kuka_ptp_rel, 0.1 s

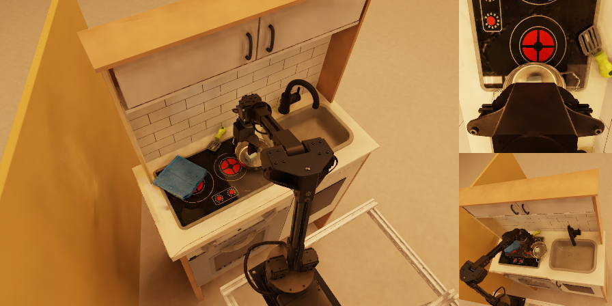R joints -14 13 15 0 60 -106, 314 -81 146, 0 0 -100, 100 3 0, 39. Camera -103 195 844, 49 -26 -83, -47 -88 0

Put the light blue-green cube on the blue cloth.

PTP_REL {A1 -0.40, A2 0.03, A3 -0.26, A4 -0.01, A5 0.33, A6 -1.74}
GRIP(40.9)
